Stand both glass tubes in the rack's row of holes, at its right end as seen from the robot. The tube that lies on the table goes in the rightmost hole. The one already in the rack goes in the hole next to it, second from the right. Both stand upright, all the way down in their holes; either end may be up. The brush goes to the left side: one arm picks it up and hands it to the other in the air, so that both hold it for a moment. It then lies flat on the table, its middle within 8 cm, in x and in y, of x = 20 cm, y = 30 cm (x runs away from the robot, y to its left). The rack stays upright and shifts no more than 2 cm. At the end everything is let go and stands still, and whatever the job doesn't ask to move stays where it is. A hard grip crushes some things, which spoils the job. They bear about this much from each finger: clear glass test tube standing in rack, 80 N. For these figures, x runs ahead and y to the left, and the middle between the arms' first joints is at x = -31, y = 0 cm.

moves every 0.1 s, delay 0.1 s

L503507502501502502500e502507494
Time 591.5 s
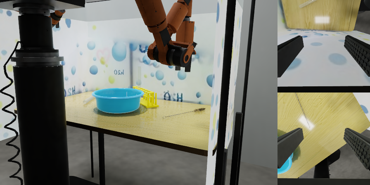C511 R544527483498600497531498405073e518505449 L375476586502600503456503410073e396459548

R502499498 L513525506505509506500e508524477
R502499498 L528543509508516508500e513538458
L544551506509520507500e514543446
L550547500508518503500e511537447
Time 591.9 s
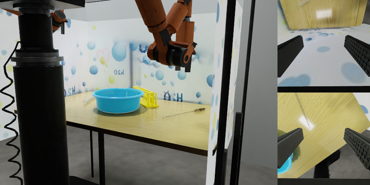C511 R544527483498600497531498405073e518505449 L385490590494599514440507420073e399468538

L538531497505512500500e506523463
L517513497502506499500e502509484
L504503499
hold
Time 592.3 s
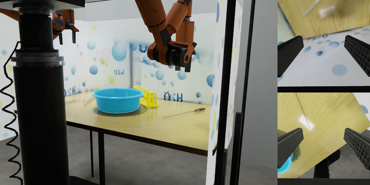C511 R544527483497600497531498405073e518505449 L395498589496598518432510428073e402477526

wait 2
L500504501501501501500e499503497
L497511505502503504500e497509493
L494522509504506507500e494517486
L493532512506509509500e490526479
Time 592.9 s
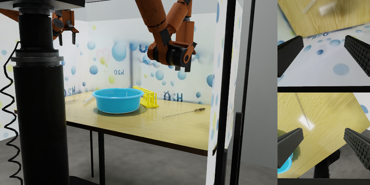C511 R544527483497600497531498405073e518505449 L393502592491597522428509431073e400481523

L493539513507511510500e486531472
L495545513509514511500e482534465
L500549510509516512500e479535458
L507552505509518511500e476534454
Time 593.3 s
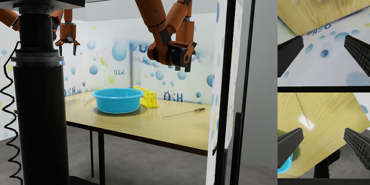C511 R544527483497600497531498405073e518505449 L392520598481591537415504448073e393493509

L513554498509520510500e473531449
L518556489507521508500e472527445
L524554480506521505500e471521445
L528551472506520503500e471516444
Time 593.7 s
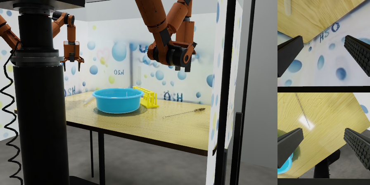C511 R544527483497600497531498405073e518505449 L400542595485583554403498476073e382505488

L531547466505520501500e472511446
L529542462503517500500e474506452
L526535460502514499500e478502458
L524526465502512498500e482499465
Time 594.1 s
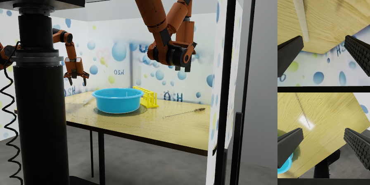C511 R544527483497600497531498405073e518505449 L413559581500579561400498502073e372508468

L517519472501509498500e487498474
L510511482500505499500e492499485
L503505493e497499495
L501501499
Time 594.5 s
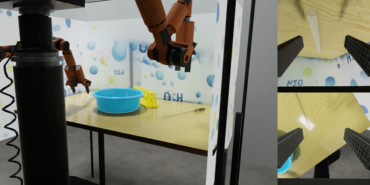C511 R544527483497600497531498405073e518505449 L418565573506579561401499511073e368508460

hold
hold
hold
L504503501500500500470
L508506503500500500470
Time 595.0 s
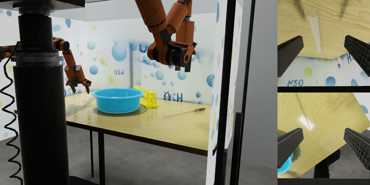C511 R544527483497600497531498405073e518505449 L418566573506579561401499511065e367509461

L510508504500500500479e491510519
L510509504e486513523
L508507504501500500505
L505510503
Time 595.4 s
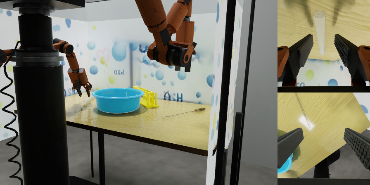C511 R544527483497600497531498405073e518505449 L422569575506579561400500510042e364512467

L504512502e487509518
L503508501e483511522
L499509502
L499513501
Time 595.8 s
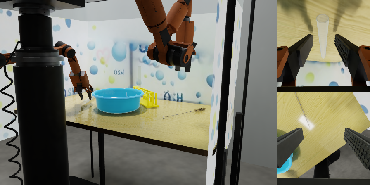C511 R544527483497600497531498405073e518505449 L423574576506579562400500510042e360515473

L500509500e490506513
L500502500500500500460e491505512
L500500501500501501460
L500500500500500500470
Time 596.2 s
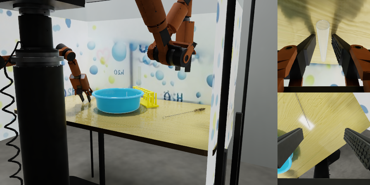C511 R544527483497600497531498405073e518505449 L423576576506579561401499510019e358516476

L500500500500500500483
L500500500500500500482
L500501500500500500483
L500487500
L500472500
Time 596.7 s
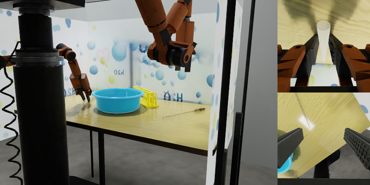C511 R544527483497600497531498405073e518505449 L422575575505579561401499510019e359516476

L502459499
L504451498499499499490e506500515
L514455493496496497490e515498522
L525458492495495495490
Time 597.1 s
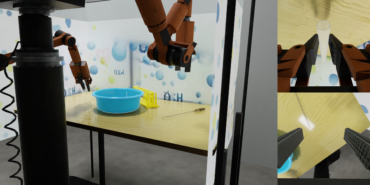C511 R544527483497600497531498405073e518505449 L425556574505580560400501507019e365514479

L534462486494493492490
L539465483493491491490e538484516
L542467482492491491490e537483523
L541466485492491492490
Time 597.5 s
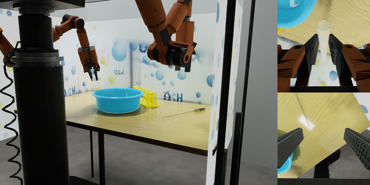C511 R544527483497600497531498405073e518505449 L441541568509585552401514494019e379508486

L541465485492491492490
L542465482492491491490e526481544
L540466483492492491490e521480549
L539465487492492492490
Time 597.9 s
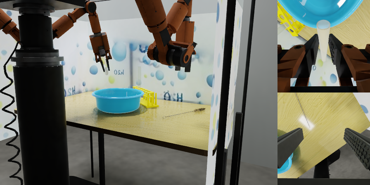C511 R544527483497600497531498405073e518505449 L459527560514590542406526477019e392498500

L540466485492491492490
L541465483493491492490e521466546
L541465485493492492490e519463546
L541463485493492491490
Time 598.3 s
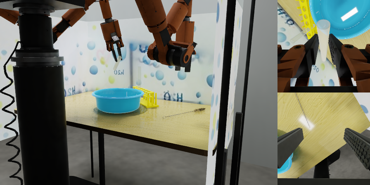C511 R544527483497600497531498405073e518505449 L476513552520592533415533460018e400487516

L522480492496496495490
L506494499e502492509
Le499498505
hold
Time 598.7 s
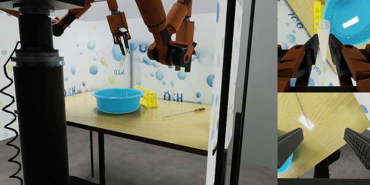C511 R544527483497600497531498405073e518505449 L482507550524592531418536456019e403479523

hold
hold
L503501499499499499490e500501499
L511504496495495494490e498505496
L522508492490490487490e495511492
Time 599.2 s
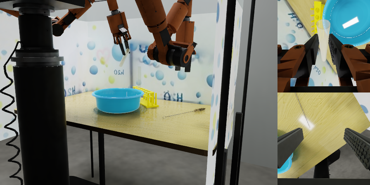C511 R544527483497600497531498405073e518505449 L484508551526592529421538452019e402481522

L530510489486486481490e492516488
L534509489482482478490e490519484
L536506492478478477490e490519482
L535504496475475476490e488520480
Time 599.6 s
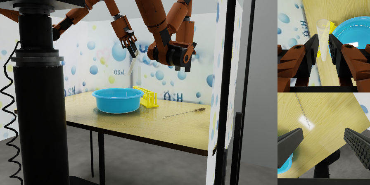C511 R544527483497600497531498405073e518505449 L499511547549585516453542423019e399487516

L531502501474474476490e487521479
L524500507474474478490e486519479
L517499511476476480490e488516480
L511499513480479484490e489513483
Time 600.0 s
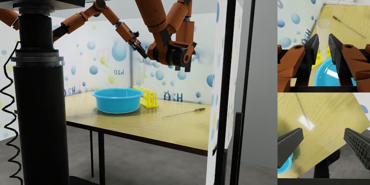C511 R544527483497600497531498405073e518505449 L510511549572569511499517401019e395494509

L506500513484484488490e492509487
L503501508491491493490e495505493
L501501502496497498490e498502497
hold
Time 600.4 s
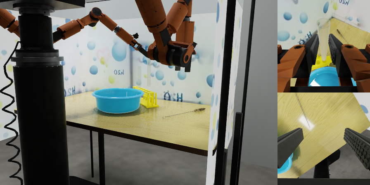C511 R544527483497600497531498405073e518505449 L511511553577562513516500401018e392498504

hold
hold
hold
L500505500
L501510499
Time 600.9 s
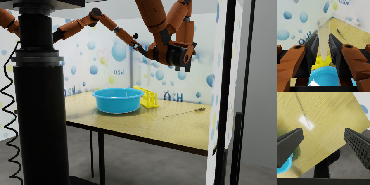C511 R544527483497600497531498405073e518505449 L512511553577562512516500401019e391498505

L501512499e489507511
L501513500e487508515
L499510502
L499509501
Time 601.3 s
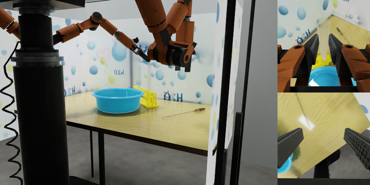C511 R544527483497600497531498405073e518505449 L512517553577562512516500401019e388500507

L500511500
L500513500e491505506
L500513500e490505508
L500512501
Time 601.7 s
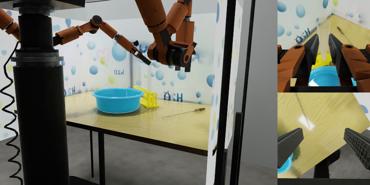C511 R544527483497600497531498405073e518505449 L512522553577562512515500401019e386501508

L500511500
L500513500
L500515500
L500514500
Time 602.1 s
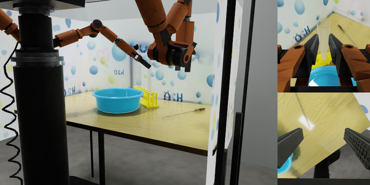C511 R544527483497600497531498405073e518505449 L512526553578562512516500401019e384503509

L500514500e493504504
L500514500e492504505
L500514501
L500510500
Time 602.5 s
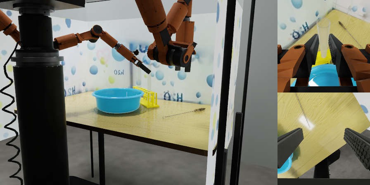C511 R544527483497600497531498405073e518505449 L512532553578562512516500401019e382504509

L500510500
L500511500
L499507500500500500530
L500502500500500500530
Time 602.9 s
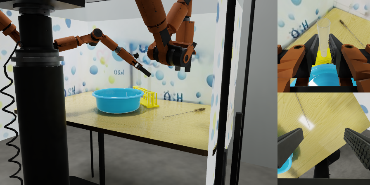C511 R544527483497600497531498405073e518505449 L512536553577562512516500401021e381505509

L500500500500500500527
L500500500500500500509
hold
hold
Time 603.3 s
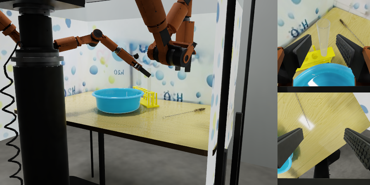C511 R544527483497600497531498405073e518505449 L512536553577562512516500401047e381504510

hold
L494480499500504500500
L489460498500508500500
L487453499501509499500
L485455498501509500500e496492530
L491474500500505500500e496495522
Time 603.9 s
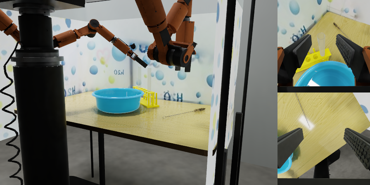C511 R544527483497600497531498405073e518505449 L507519551578562502503500400047e380503516

L497493501
hold
hold
L499501506e501499501
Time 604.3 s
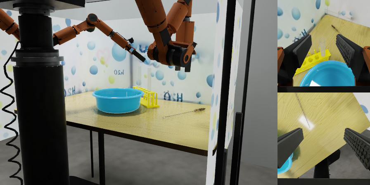C511 R544527483497600497531498405073e518505449 L506516552579562502502500400047e380501520

L496502520501500501500e504495504
L492503536501501502500e507491509
L488503547501502503500e510487513
L485504550501503502500e510485514
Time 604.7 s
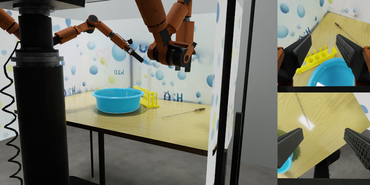C511 R544527483497600497531498405073e518505449 L502518565577564501499502400047e382498523

L484504546500505501500e510484515
L485503537498507499500e510482516
L488500527498508497500e509482516
L491498518497509496500e508483515
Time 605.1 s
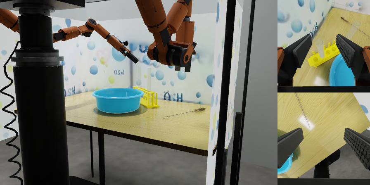C511 R544527483497600497531498405073e518505449 L495520582577563492489502401047e386491530

L495495509497509495500e507484513
L497494503498507495500e505489509
L499495501499504497500e503494505
Le501498502
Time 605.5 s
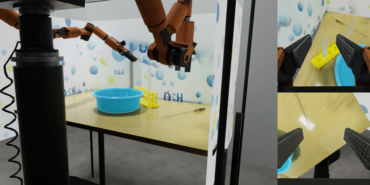C511 R544527483497600497531498405073e518505449 L494518584580558482478500402047e388486534

hold
hold
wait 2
L503505499
L507510498
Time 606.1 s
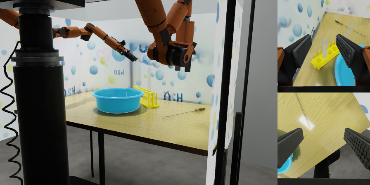C511 R544527483497600497531498405073e518505449 L494519584580558482478500402047e388486534

L508511497
L508511497
L505508498
L504509499e495503504
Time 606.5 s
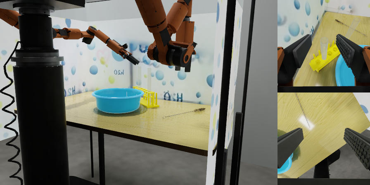C511 R544527483497600497531498405073e518505449 L497523582579558482478499402047e388486534

L505512499e494503505
L505512498
L504513499
L504511499
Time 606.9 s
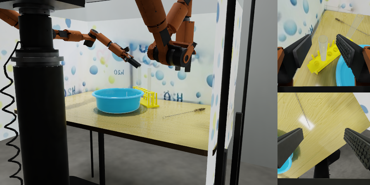C511 R544527483497600497531498405073e518505449 L500529581579558482478500403047e387486535

L502512499
L501513500
L501514500
L500509500
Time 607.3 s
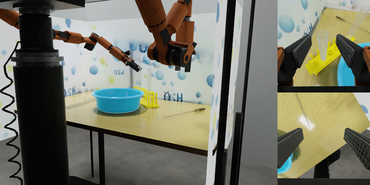C511 R544527483497600497531498405073e518505449 L500534581579558482477500403047e387486535

L500503500500500500460
L500500501500500500460
L500500500500500500465e496502503
L500500500500500500482
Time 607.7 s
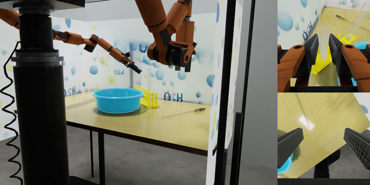C511 R544527483497600497531498405073e518505449 L500534581580558482477500403019e387486535

L499500501500500500482
L500500500500500500482
L500493500
L500485500
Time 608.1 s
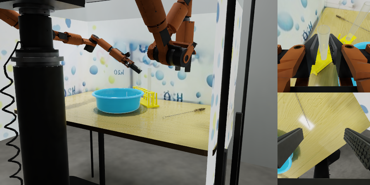C511 R544527483497600497531498405073e518505449 L500534581579558482478500403019e386486536

L500476500
L500469500
L501467499
L501466499
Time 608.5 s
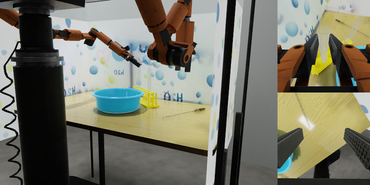C511 R544527483497600497531498405073e518505449 L500522582580558482478499402019e387485536

L500466500
L500467499
L501480499e497498507
L501494499e495501506
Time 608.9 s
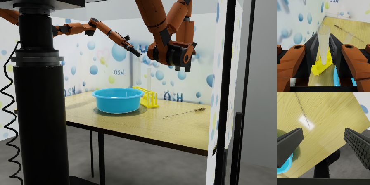C511 R544527483497600497531498405073e518505449 L501508581580558482478500403019e389483538

hold
hold
L511501477500505500490e506500493
L529501434500513500490e519497480
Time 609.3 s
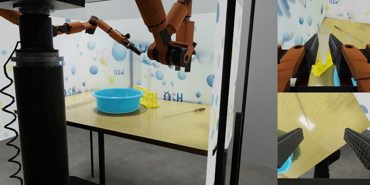C511 R544527483497600497531498405073e518505449 L502509580579558481476501403019e390482537

L531499426500515500490e521496478
L516499460500508500490e511497489
L504499491
hold
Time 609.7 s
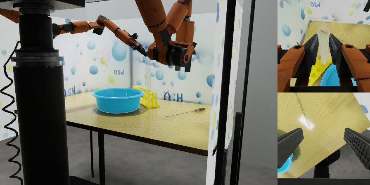C511 R544527483497600497531498405073e518505449 L510509559576558470463500407019e395482532

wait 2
L500505501
L500509501
L500512501
L501513501
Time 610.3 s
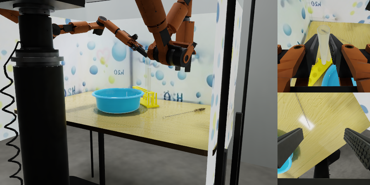C511 R544527483497600497531498405073e518505449 L510512560576558470463501407019e394482532

L500509501e494503506
L500508500e493504506
L499511501
L500512500
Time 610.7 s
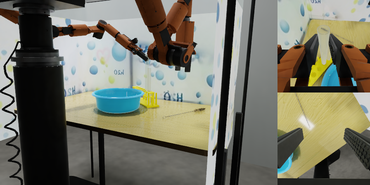C511 R544527483497600497531498405073e518505449 L510516560576558470463501407019e392483533

L500513500
L500511500
L500511500
L500513500
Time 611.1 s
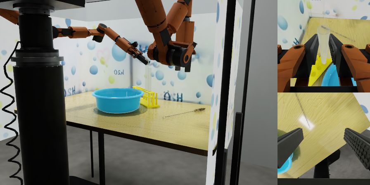C511 R544527483497600497531498405073e518505449 L511521560576558470463501407019e391484533

L500514500e494503505
L500513500e494503506
L499514501
L499514500
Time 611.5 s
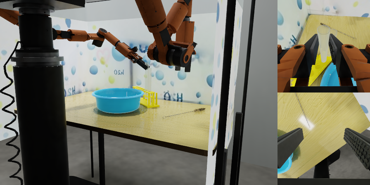C511 R544527483497600497531498405073e518505449 L510528560576558470463500407019e390485534

L500514500
L500510500
L500508501
L500510500
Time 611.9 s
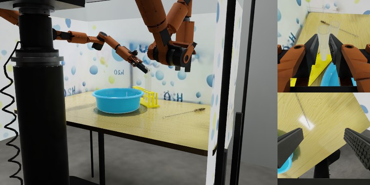C511 R544527483497600497531498405073e518505449 L510532560576558470463501407019e390486534

L500507500499500500530
L500501500499500500530
L500499500500500500527
L500500500500500500509
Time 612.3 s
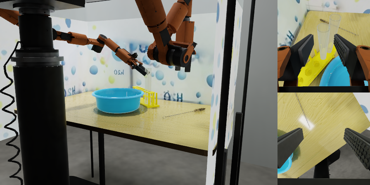C511 R544527483497600497531498405073e518505449 L510535560576558469463499407047e390486534

hold
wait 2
L496482502
L492464504
L490459504
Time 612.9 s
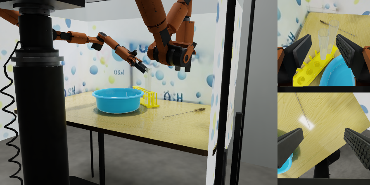C511 R544527483497600497531498405073e518505449 L509527561576557469463499407047e389486535

L490459504e492500510
L494477503e494500509
L498494502
hold
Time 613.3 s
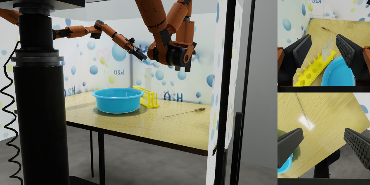C511 R544527483497600497531498405073e518505449 L506515562576557470463500407047e387486537

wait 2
L499500497502502500500e500502498
L496500490508506499500e501504494
L492499481515512499500e502507489
L487499475521517500500e504507485
